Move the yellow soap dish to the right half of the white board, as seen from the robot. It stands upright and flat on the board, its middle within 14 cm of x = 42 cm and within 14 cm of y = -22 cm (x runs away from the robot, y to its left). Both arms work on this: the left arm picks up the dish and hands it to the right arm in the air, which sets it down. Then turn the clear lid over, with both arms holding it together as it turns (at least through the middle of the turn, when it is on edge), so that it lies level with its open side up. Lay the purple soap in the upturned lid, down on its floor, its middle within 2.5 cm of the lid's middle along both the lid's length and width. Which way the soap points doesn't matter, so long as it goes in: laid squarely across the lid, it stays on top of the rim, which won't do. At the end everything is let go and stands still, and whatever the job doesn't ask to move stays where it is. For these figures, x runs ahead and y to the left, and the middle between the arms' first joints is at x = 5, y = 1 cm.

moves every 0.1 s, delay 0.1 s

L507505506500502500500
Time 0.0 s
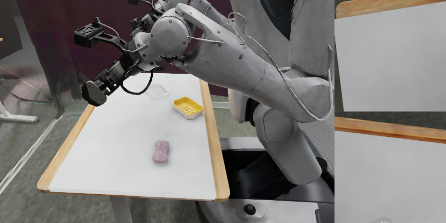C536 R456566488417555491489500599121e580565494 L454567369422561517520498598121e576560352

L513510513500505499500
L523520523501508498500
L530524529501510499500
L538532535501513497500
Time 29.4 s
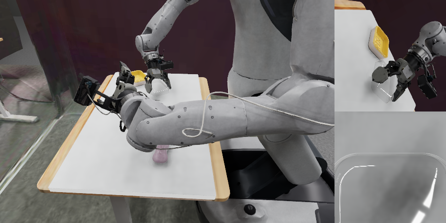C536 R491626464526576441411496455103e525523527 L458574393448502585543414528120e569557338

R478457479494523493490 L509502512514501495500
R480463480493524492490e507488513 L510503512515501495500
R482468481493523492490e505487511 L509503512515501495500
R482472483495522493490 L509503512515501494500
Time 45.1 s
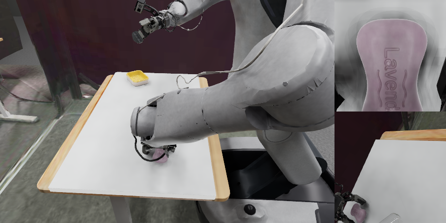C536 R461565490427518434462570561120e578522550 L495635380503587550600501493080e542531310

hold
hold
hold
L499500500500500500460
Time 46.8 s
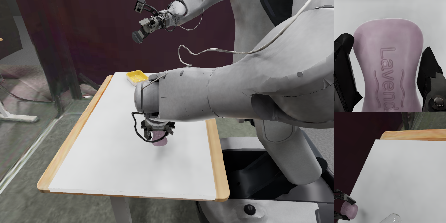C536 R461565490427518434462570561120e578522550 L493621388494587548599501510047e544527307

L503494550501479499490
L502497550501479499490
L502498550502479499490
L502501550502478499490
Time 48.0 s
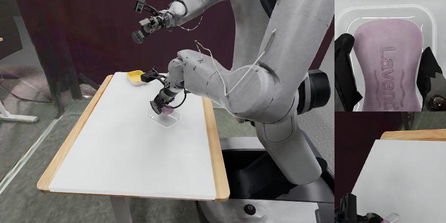C536 R461565490427518434462570561120e578522550 L492625430464587534568500573047e547553337

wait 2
L500502499
L501504498500499500490
L501506496
L501506495500498500490
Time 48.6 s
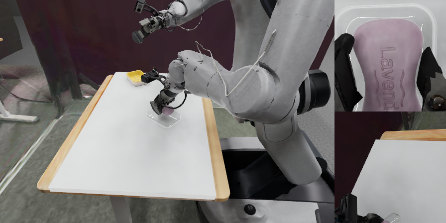C536 R461565490427518434462570561120e578522550 L492626430463587534568500574047e547553337

L501506495
L501506495
L500506496
L500507498
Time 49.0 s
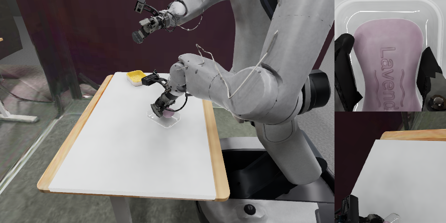C536 R461565490427518434462570561120e578522550 L493628428463587533566500575047e548553337

L500508499
L501507500
L501507500
L501507501
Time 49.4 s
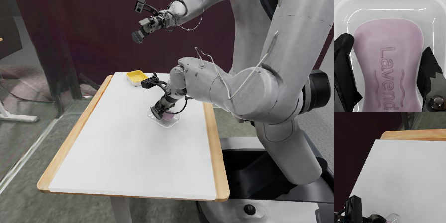C536 R461565490427518434462570561120e578522550 L492631428462587533566500575047e549554337

L501507501
L501507501
L501507500
L502504501
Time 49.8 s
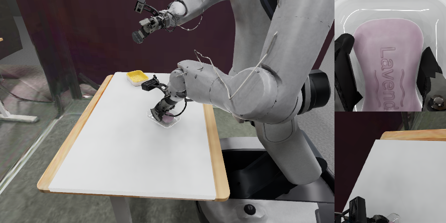C536 R461565490427518434462570561120e578522550 L492633428462587533566500575047e549554338

L502502501
hold
hold
hold
L500500500500500500514
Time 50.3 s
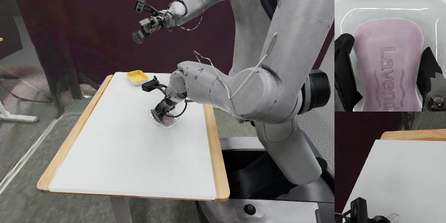C536 R461565490427518434462570561120e578522550 L492634428463587533566500575047e549554339

L500500500500500500510
L500500500500500500507
hold
hold
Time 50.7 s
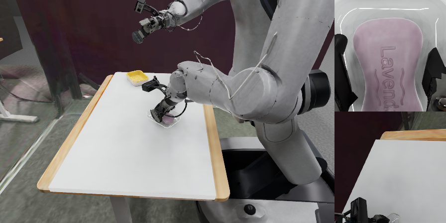C536 R461565490427518434462570561120e578522550 L492634428463587533566500575056e549554338

hold
L500491500
L500482500
L498467498
L497457497
L496452496
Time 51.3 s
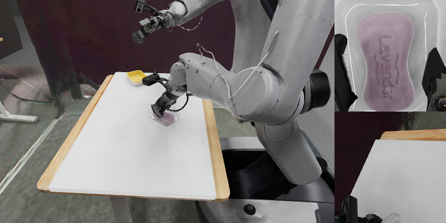C536 R461565490427518434462570561120e578522550 L494625428464587533566500575056e548553336

L496453494500502501500
L496464494
L496473496e499497494
L498487497e503500498
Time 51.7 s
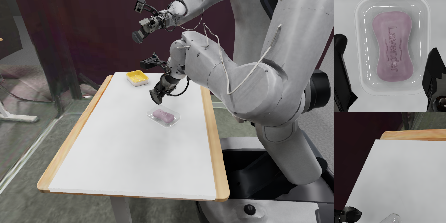C536 R461565490427518434462570561120e578522550 L493609426464587533568500574056e545550331

L498496499
hold
hold
hold
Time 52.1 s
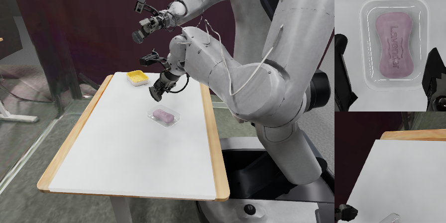C536 R461565490427518434462570561120e578522550 L493606426463587534568500574056e546550331

hold
hold
hold
hold
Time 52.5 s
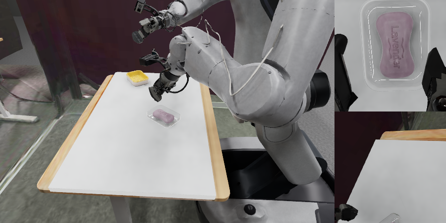C536 R461565490427518434462570561120e578522550 L493606426463587533568500574056e546550331

hold
hold
hold
hold
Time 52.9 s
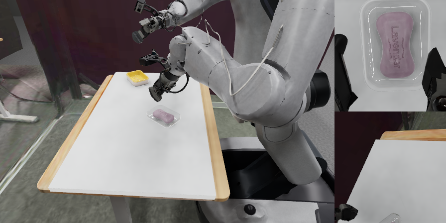C536 R461565490427518434462570561120e578522550 L493606425463587533568500574056e546550331

hold
hold
hold
hold
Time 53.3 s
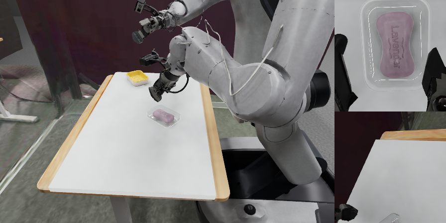C536 R461565490427518434462570561120e578522550 L493606425463587533568500574056e546550331

done
